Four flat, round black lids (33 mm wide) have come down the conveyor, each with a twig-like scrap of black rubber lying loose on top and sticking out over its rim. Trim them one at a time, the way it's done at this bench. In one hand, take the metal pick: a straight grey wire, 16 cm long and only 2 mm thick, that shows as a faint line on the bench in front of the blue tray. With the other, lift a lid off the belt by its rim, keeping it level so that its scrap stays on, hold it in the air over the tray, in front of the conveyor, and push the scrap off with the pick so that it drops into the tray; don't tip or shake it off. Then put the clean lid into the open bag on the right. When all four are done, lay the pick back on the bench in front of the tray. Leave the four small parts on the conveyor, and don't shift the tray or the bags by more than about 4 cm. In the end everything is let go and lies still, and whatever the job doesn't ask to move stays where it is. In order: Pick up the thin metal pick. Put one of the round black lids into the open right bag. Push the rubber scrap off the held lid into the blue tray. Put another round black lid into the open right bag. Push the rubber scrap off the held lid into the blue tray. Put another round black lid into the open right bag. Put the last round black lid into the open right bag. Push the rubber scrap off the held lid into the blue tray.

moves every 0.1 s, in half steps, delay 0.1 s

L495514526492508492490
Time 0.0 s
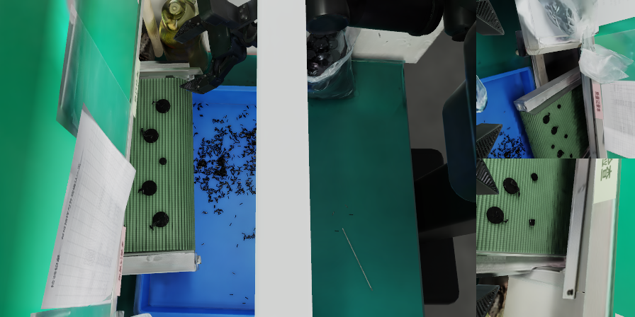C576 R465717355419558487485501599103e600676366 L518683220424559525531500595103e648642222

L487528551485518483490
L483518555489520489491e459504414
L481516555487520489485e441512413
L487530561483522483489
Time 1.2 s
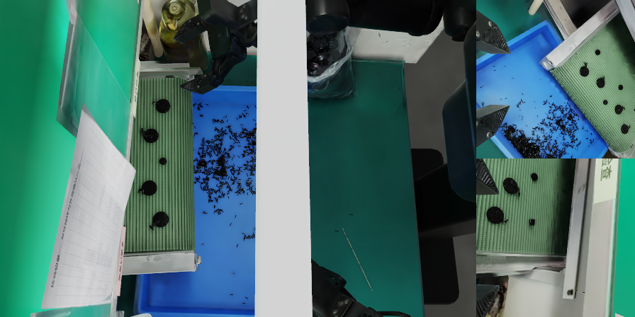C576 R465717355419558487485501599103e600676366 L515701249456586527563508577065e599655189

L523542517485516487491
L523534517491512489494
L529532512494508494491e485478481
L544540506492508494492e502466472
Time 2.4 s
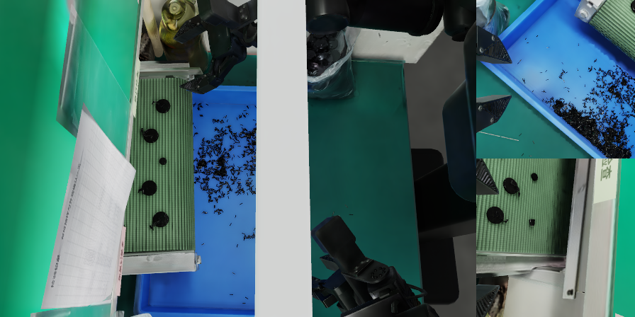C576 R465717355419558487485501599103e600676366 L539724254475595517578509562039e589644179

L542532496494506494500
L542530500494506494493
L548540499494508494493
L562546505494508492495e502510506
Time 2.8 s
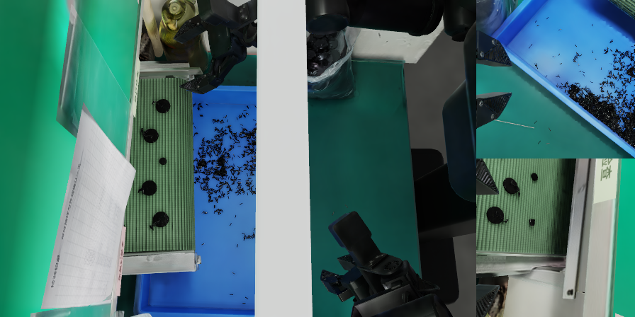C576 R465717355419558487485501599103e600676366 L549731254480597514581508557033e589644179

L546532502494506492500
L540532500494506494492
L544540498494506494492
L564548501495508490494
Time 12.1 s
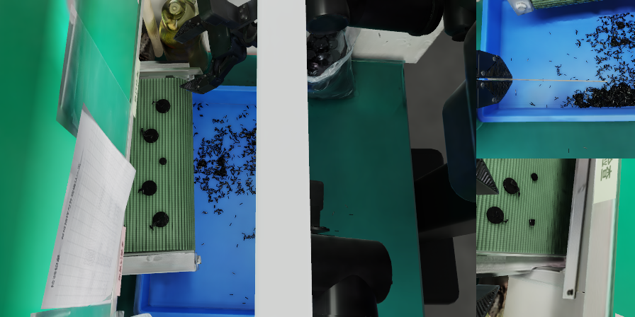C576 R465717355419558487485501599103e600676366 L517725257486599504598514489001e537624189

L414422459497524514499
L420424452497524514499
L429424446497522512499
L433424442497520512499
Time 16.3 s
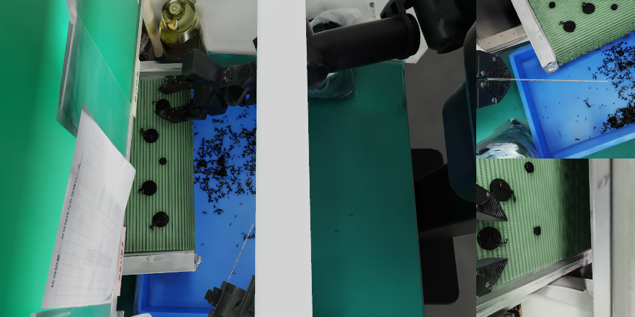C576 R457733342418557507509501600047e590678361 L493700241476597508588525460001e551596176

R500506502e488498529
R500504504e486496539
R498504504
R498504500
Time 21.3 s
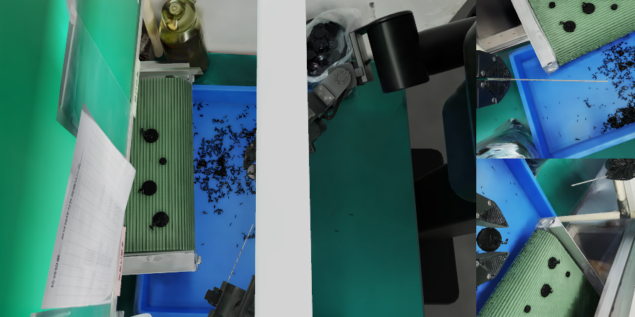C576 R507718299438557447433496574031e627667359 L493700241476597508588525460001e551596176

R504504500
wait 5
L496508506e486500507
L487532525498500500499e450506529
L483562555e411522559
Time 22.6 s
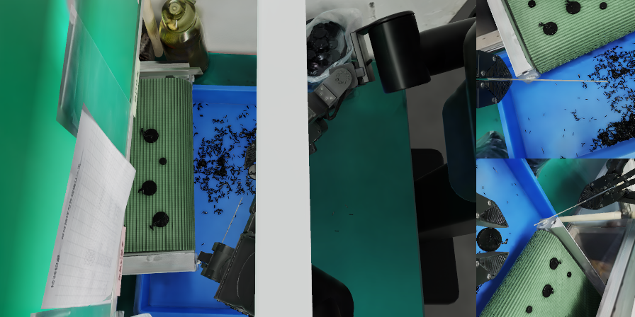C576 R507719299438558447433496574031e628667358 L489715257474596507588526460001e531602191

L509510511
hold
hold
hold
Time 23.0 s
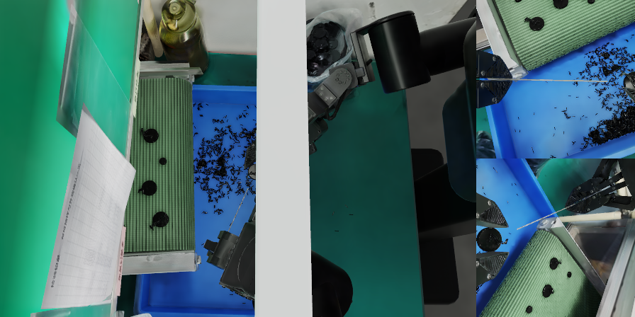C576 R507719299438558447433496574031e628667358 L491717260475597508588526460001e529605194

L512502509
L523504515
L527506525
L520506529
L516504533
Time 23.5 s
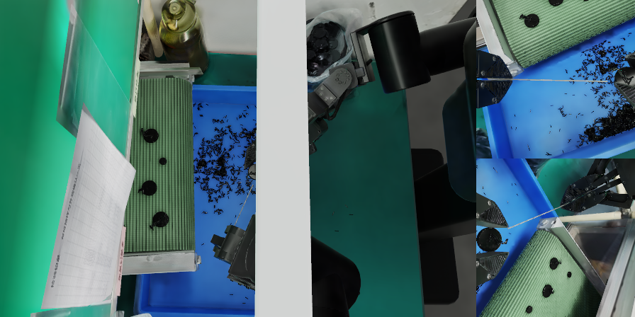C576 R507719299438558447433496574031e628667358 L494718263475597508588526460001e527607195

L518502533
L517502527
L513502523
L507502514
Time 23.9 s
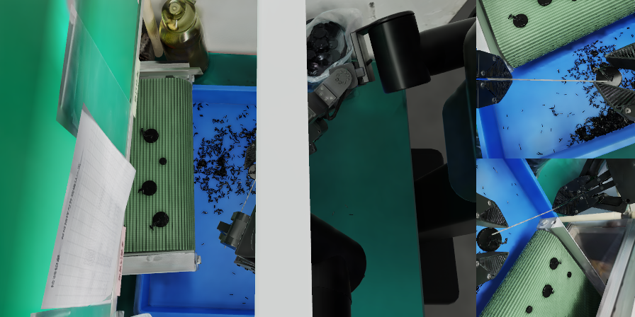C576 R507719299438558447433496574031e628667358 L496718268475597508588526460001e525610199

L503502510
L496502502
L488502499
L484500495
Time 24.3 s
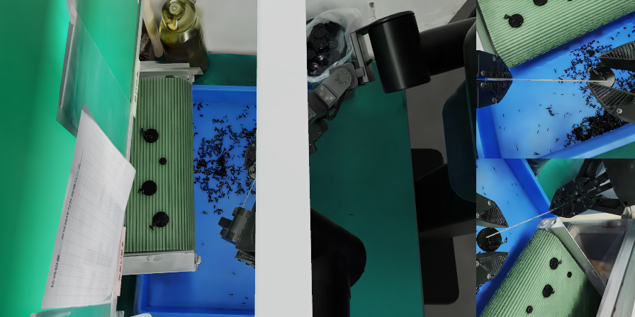C576 R507719299438558447433496574031e628667358 L497719270476597508588525460001e524610200

L478498493
L478498491
L477498489
L471498488
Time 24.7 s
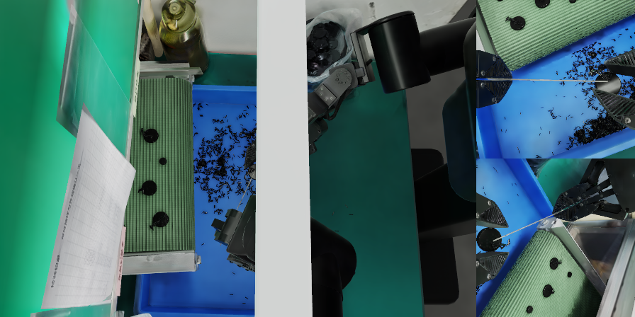C576 R507719299438558447433496574031e628667358 L494719269477597508588525459001e524609200

L467496488
L469494482
L475494477
L493472450
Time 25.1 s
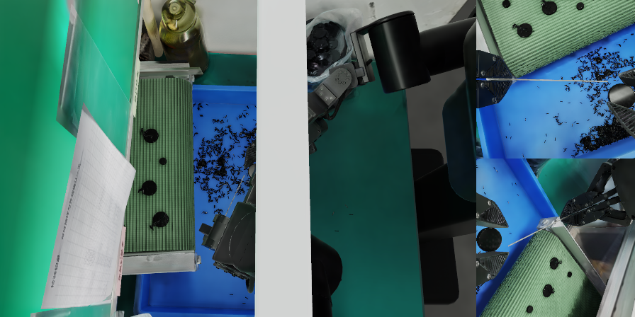C576 R507719299438558447433496574031e628667358 L489718267476597509588525459001e526607198

L510450426
L517438417
L514436419
L514434419
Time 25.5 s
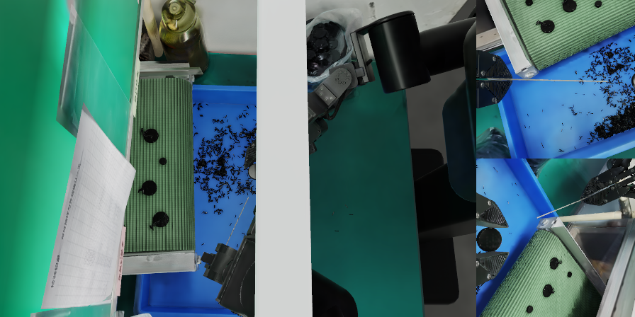C576 R507719299438558447433496574031e628667358 L491710253477597508588525459001e536600187

L514434419
L505458452
L495482486
L498494502
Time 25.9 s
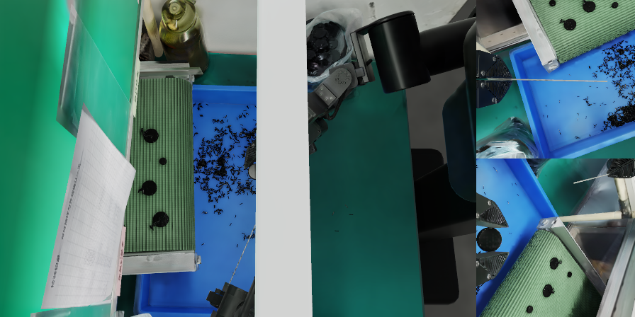C576 R507719299438558447433496574031e628667358 L494700241476597508588525460001e551595176

hold
hold
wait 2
R502498508498502500490e506496502
R504498528496514500490e522486503
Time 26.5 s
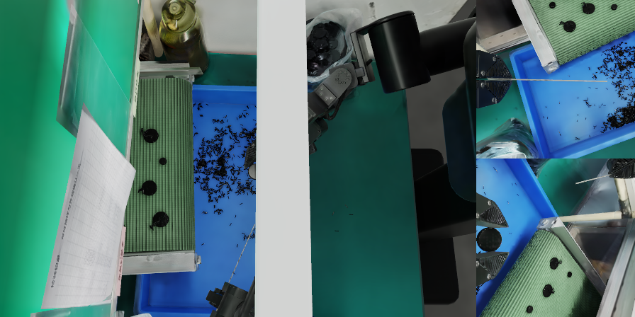C576 R507719299438558447433497574031e629666358 L494700241475597508588526460001e551595176

R511498561494528498490e542470502
R525500591492540496490e562454503
R535502622492550494490e574438506
R550504647495558490490e578424506
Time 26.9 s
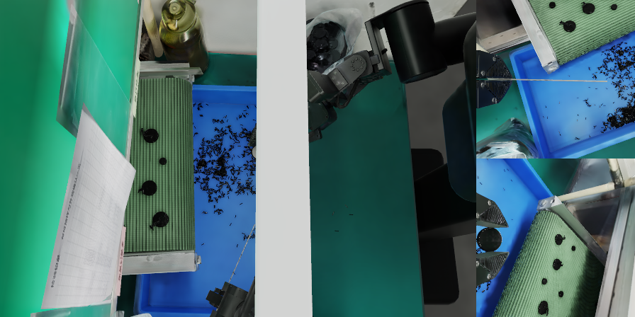C576 R510717313428555459452503588031e637659359 L494700241475597508588526460001e551595176

R565500666499562488490e578412506
R579496673503562486490e574404506
R589494671507560486490e564402505
R592490657509554486490e552406505
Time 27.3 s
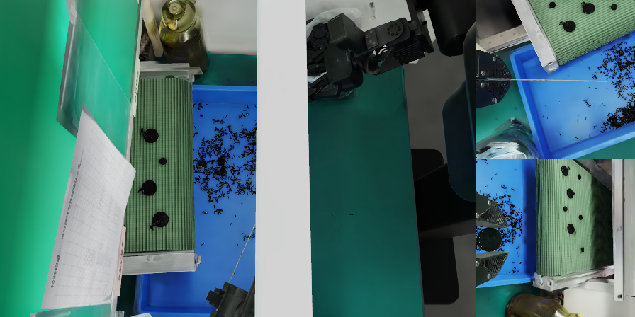C576 R522716346421561493496507600031e651643360 L494700241475597508588526460001e551595176

R587490633509544484490e540416504
R569486600509534488490e526436503
R543488560506520494490e516460503
R519496523502506496490e506482500
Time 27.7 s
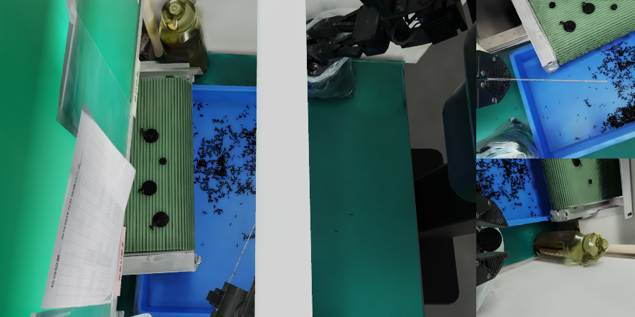C576 R537714369428567518525501597031e659629361 L494700241475597508588526460001e551595176

R506498508
R500498504
hold
hold
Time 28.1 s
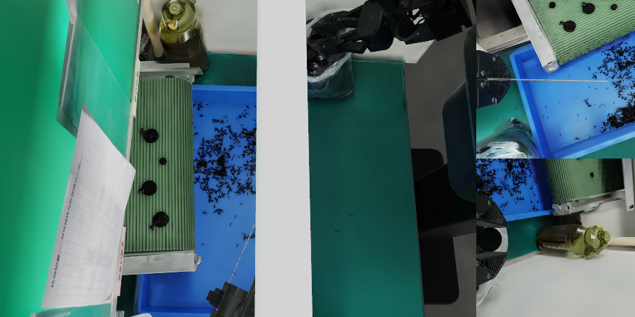C576 R539713371429567520527500596031e659627361 L494700241475597508588526460001e551595176

R500530502
R500560502
R498544500e486526541
R496536498e483524553
R494546494
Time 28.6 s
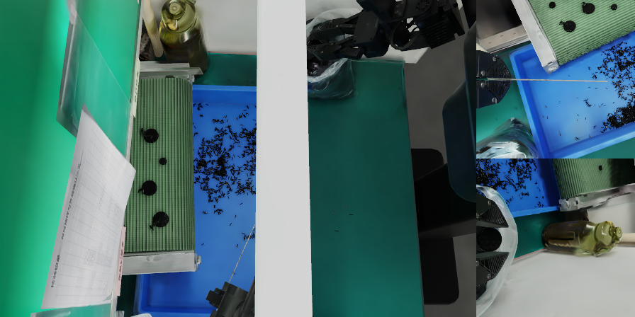C576 R539722372429567521528500596031e657631364 L494700241475597508588526460001e551595176

R500546494
R496528498e484518541
R496510500500500502516e488508543
R496504496500498502516
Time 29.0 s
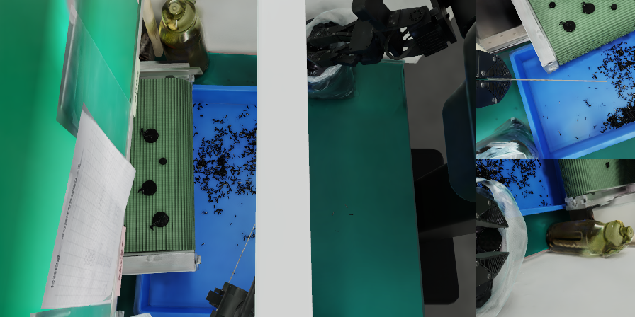C576 R539729372429567521528500596032e655635370 L494700241475597508588526460001e551595176

R498500496500500500512
R498500498500500500505
hold
hold
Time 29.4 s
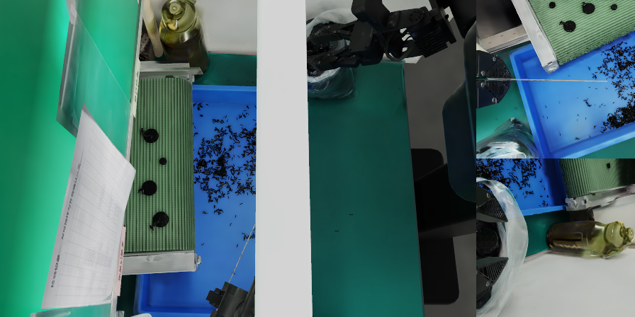C576 R539729372429567521528500596045e654635373 L494700241475597508588526460001e551595176

hold
R500470498
R500440498
R502414502e509442551
R504404504e507432560
R502440500
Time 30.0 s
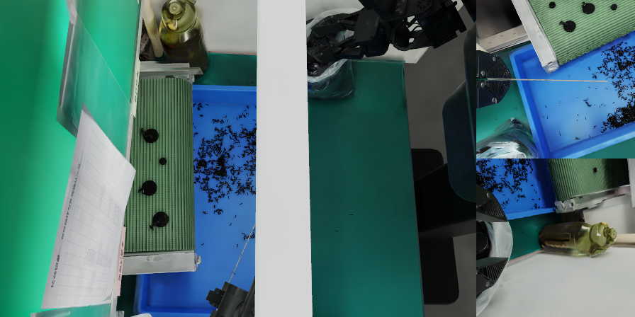C576 R538716371429567521528501596046e656629377 L494700241475597508588526460001e551595176

R504482500
R504502502
hold
hold
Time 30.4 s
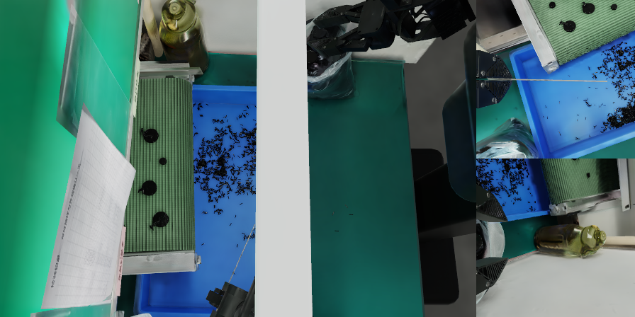C576 R538711371428567520527501596046e656625380 L494700241475597508588526460001e551595176

hold
R496502500e498506500
R482508493e494526492
R463516480502498502500e487556479
R442522469e476582467
R422522456500498504500e462602458
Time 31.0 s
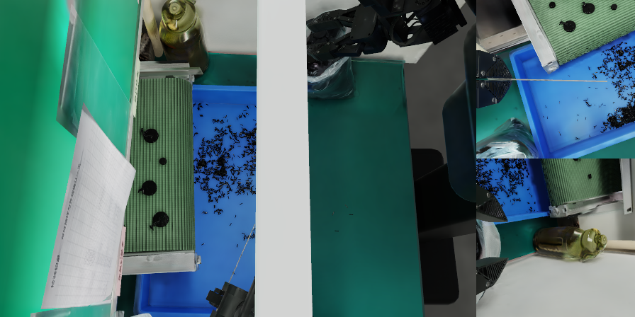C576 R534714369429567520526499596046e654632378 L494700241475597508588526460001e551595176

R401514445500498508500e446612453
R389506434498496508500e431614450
R382494424498494508500e417608449
R378478423499492510500e411596451
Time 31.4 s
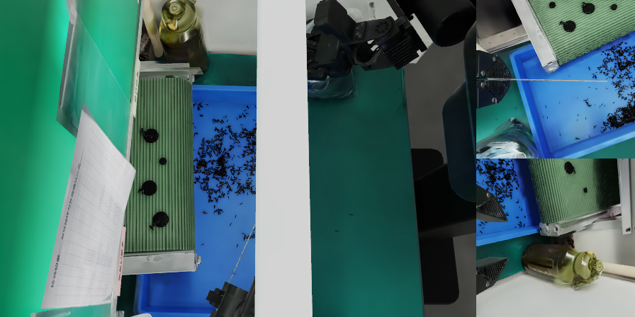C576 R516718358427566519524499597046e643652369 L494700241475597508588526460001e551595176

R386470424499490510500e410580453
R401464433499492510500e418562460
R423466444500494508500e432544470
R452476465500496506500e457526482
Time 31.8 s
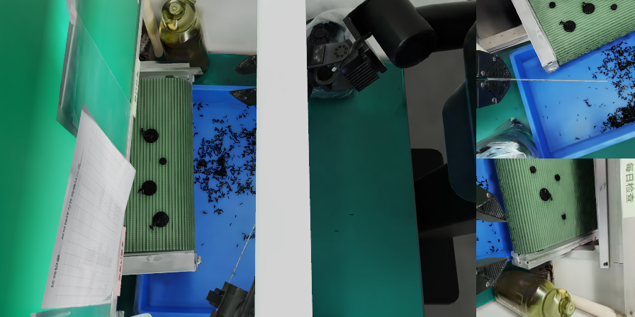C576 R496713344423562515518499598046e627667361 L494700241475597508588526460001e551595176

R477488485e480510491
R494498494
R500500496
hold
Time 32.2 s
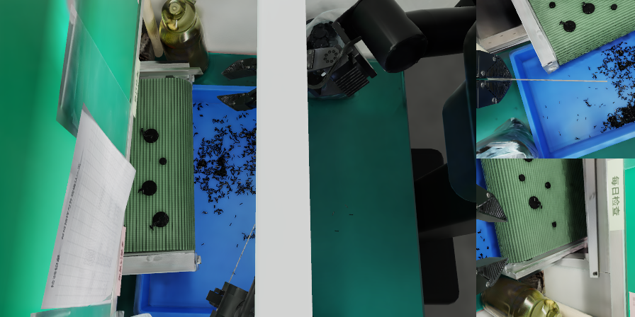C576 R492711342421560514517500599046e622670359 L494700241476597508588526460001e551595176

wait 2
R492506494e492504498
R477518485498498500500e474512497
R451532473e452522495
R428542464498496502500e428528492
R410546455498494504500e412530491
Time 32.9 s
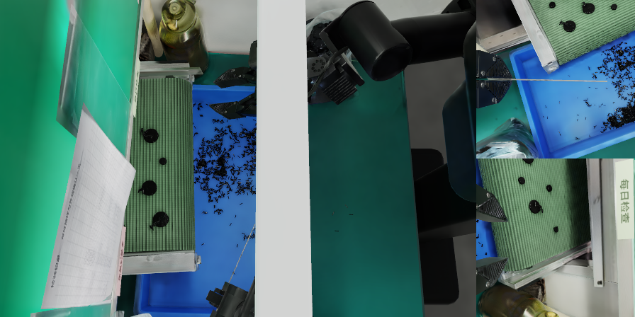C576 R486716338421561512516500599046e616673358 L494700241476597508588526460001e551595176

R400546455498496504500e400528491
R394542456500496504500e392522490
R394532462e392514490
R401524471502496504500e398506491
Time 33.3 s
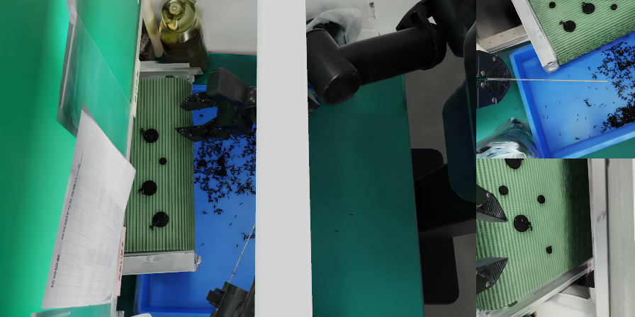C576 R467727329420559510513501599046e597677356 L494700241476597508588526460001e551595176

R413512479e412500493
R433508488502500502500e430496494
R456500492e456496496
R480498495e480498497
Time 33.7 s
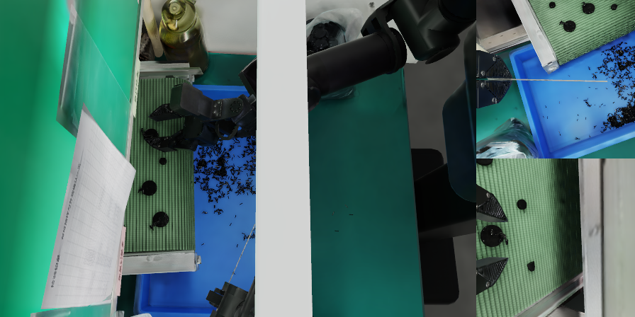C576 R452730326419558509512500599046e582678355 L494700241476597508588526460001e551595176

R494498498
hold
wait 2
R498504500
R498510500
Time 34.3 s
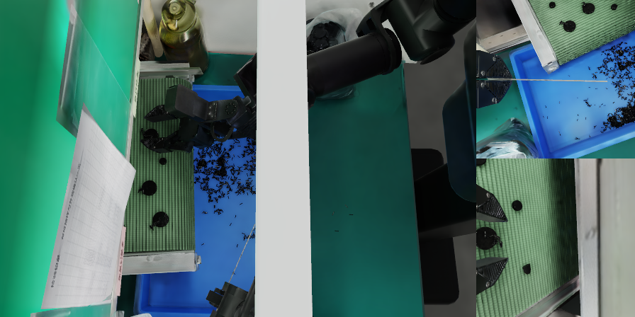C576 R451730325419558509512500599046e579677355 L494700241476597508588526460001e551595176

R500514500e487498525
R500514500e482498533
R498512504
R500510502
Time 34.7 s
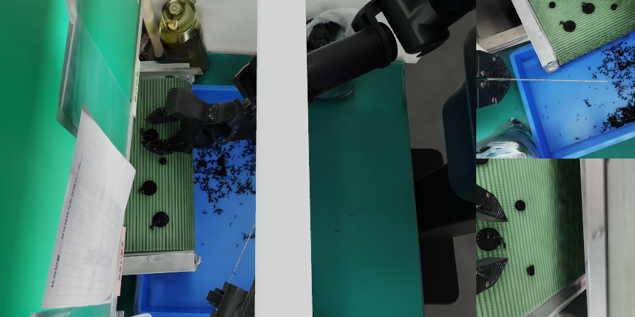C576 R451733325419558509512501599046e577677358 L494700241476597508588526460001e551595176

R500508502e485496525
R500506502e480494533
R498504506
R498504502
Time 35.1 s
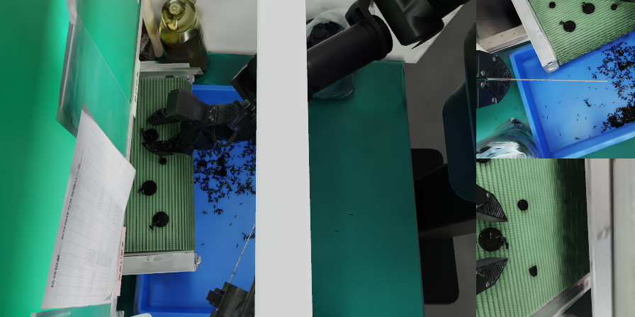C576 R451734325419558509512501599046e575677362 L494700241476597508588526460001e551595176

R500506502
R502508502e483494527
R502508502e480492531
R500500500500500500500
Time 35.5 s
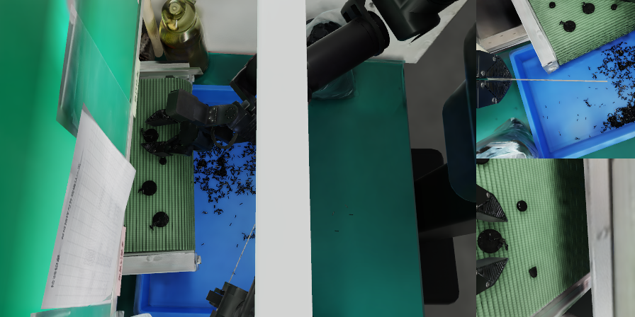C576 R450734324419557509512502599046e573676364 L494700241476597508588526460001e551595176

R500500500500500500500
hold
hold
R500500502500500500476
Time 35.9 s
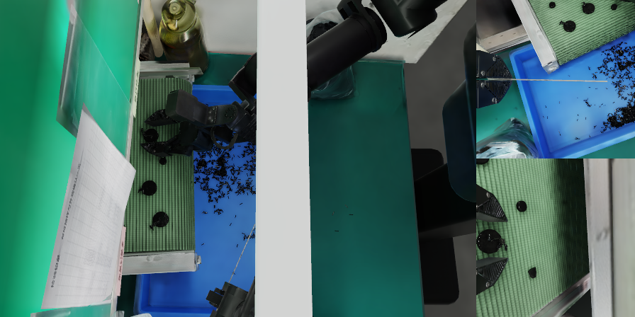C576 R450734324419557509512502599046e572676366 L494700241476597508588526460001e551595176

R500500502500500500476
R502500502502500500482
R502502504502500500492e495498510
R502492502500500500492e491496518
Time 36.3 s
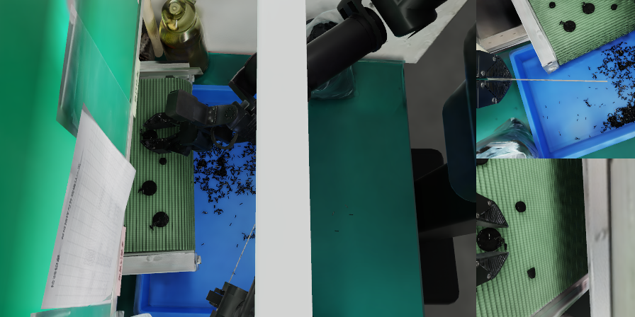C576 R450734324418557509512502599031e572675366 L494700241476597508588526460001e551595176

R500482502500500500492
R498462500
R496446496
R494462500
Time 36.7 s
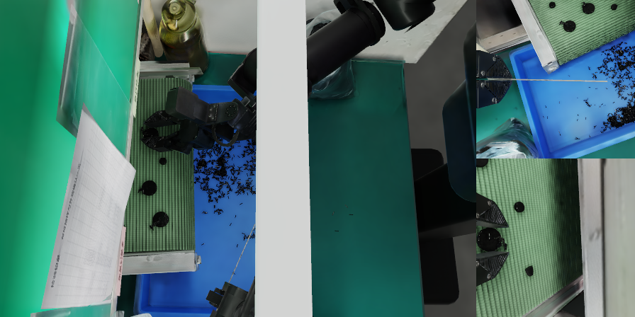C576 R451730324419558509512501599031e571675369 L494700241476597508588526460001e551595176

R496484502e491494514
R500496502e491496512
R498494500
R498496498
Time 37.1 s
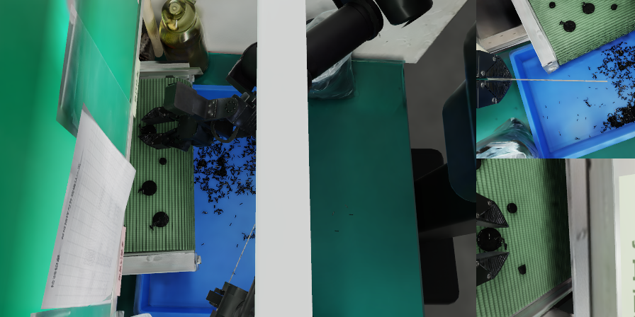C576 R450727325419557509512501599031e570674371 L494700241476597508588526460001e551595176

R498496498
R498496498
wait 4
R502500496500498500490e502500500
R507496484498492502490e510502499
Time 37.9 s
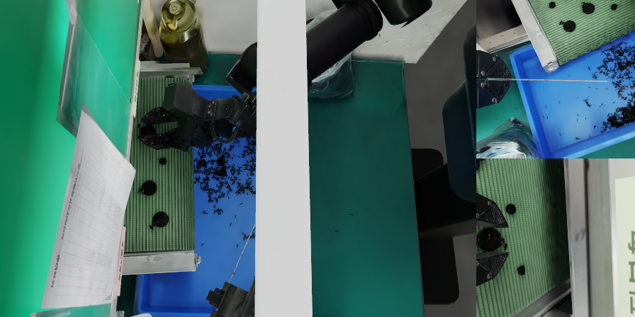C576 R450726324418557509512502599031e570674371 L494700241476597508588526460001e551595176

R514494467498486506490e524506495
R522492455496482508490e536510492
R533490440494476508490e549512487
R544484436493474510490e559512485
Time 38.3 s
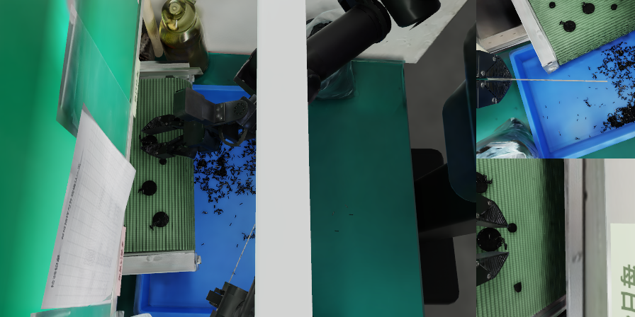C576 R453723316415552497499504600031e575675370 L494700241476597508588526460001e551595176

R556484435493472510490e569510486
R564484435496468508490e575508484
R571484444498468506490e581504482
R577484454500470506490e585498481
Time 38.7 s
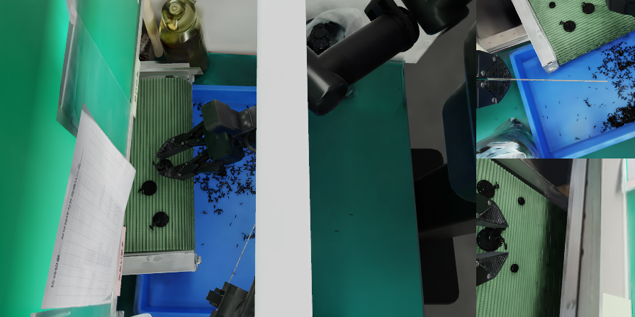C576 R463718302414545475475506597031e588677367 L494700241476597508588526460001e551595176

R584488464502470504490e589494481
R587496475504470500490e589488481
R589500489506474496490e585484481
R588506501508476494490e583480482
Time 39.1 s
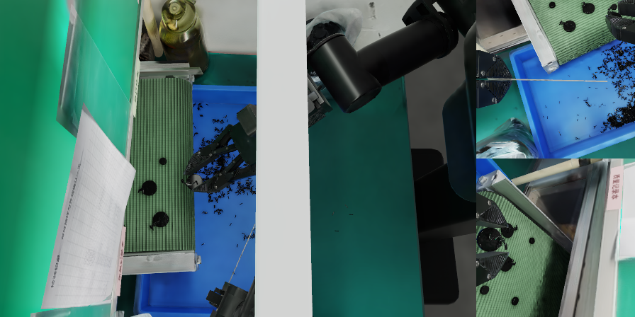C576 R479715294421543456452502588031e605676363 L494700241476597508588526460001e551595176

R586510509510478493490e577476482
R581516518513482491490e571474484
R575516522511486489490e563474485
R569516526511488489490e553474487
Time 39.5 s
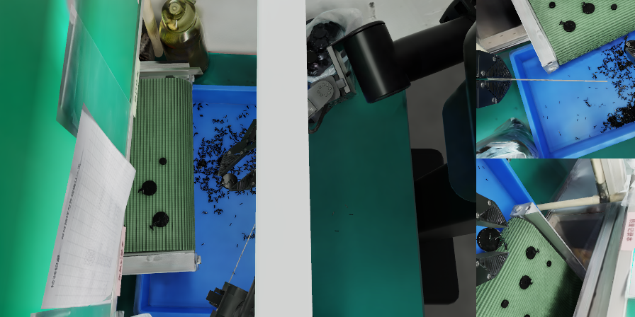C576 R496716295431550447438497578031e619671360 L494700241476597508588526460001e551595176

R557514525509492490490e545478490
R543512520506496492490e532482492
R525510513504498494490e518490493
R510506509e506496496
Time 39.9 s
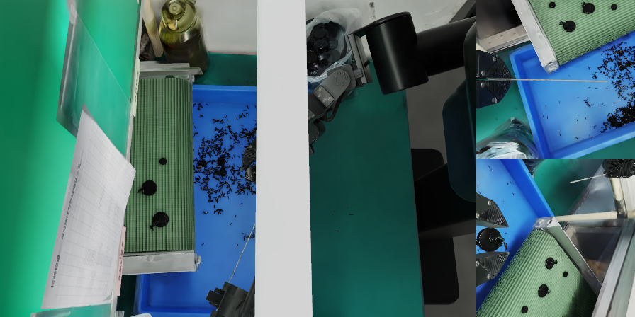C576 R506718298437556446433496574031e627667359 L494700241476597508588526460001e551595176

R502504506
R502504504
R502504504
R502504504
hold
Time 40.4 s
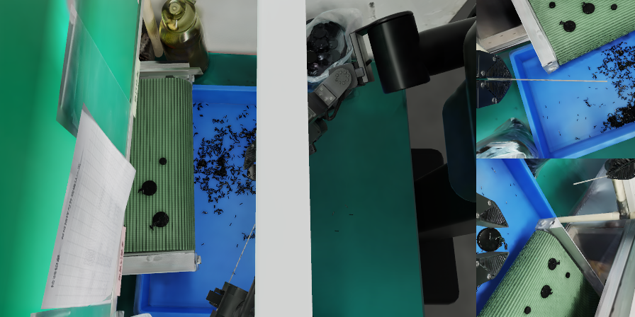C576 R507718299438557446433496574031e628667359 L494700241476597508588526460001e551595176

hold
hold
L496510504e486500507
L487534523498500500499e448506529
L481562553496500500499e409522559
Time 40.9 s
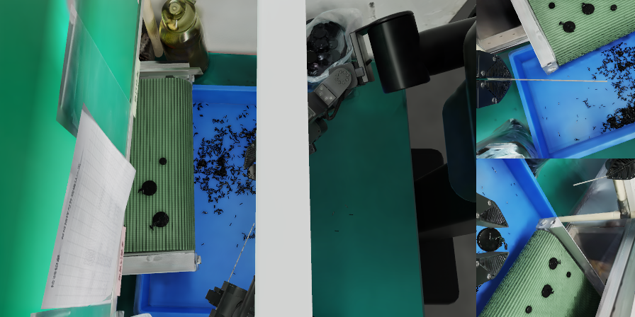C576 R507719299438557446433497574031e628667358 L492701242475596508588526460001e548596178

L493582586e392544580
L515586601500504496499e403558583
L524566583502504496499e437550563
L520534541e474526529
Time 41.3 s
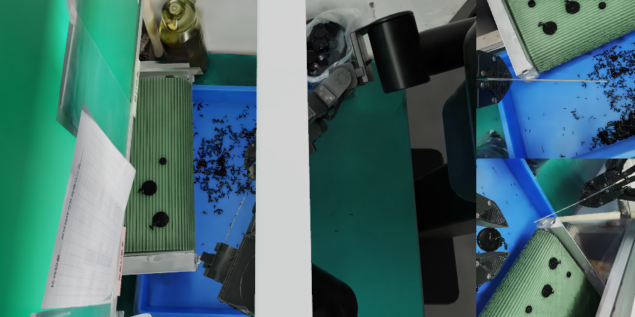C576 R507719299438557446433497574031e628667358 L490714257474596507588527460001e532602190

L507512510
hold
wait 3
L506502508
L513506517
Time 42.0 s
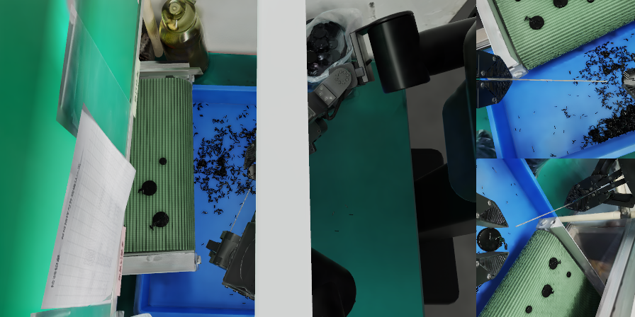C576 R507719299438557447433497574031e628667358 L492717260475597508588526460001e528605194

L519506527
L520506531
L518504531
L518504531
